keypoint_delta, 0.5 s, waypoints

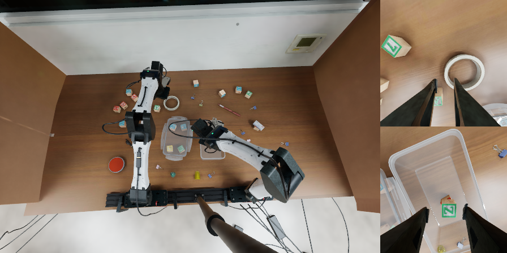R 107 833 248, 8 95 29, 93 3 -36, 57. L -153 859 518, 5 98 17, 96 0 -28, 27. Camera 918, 0 93 36, 100 0 0

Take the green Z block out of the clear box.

R506524497506504490498501494 L500500500495500501504499499
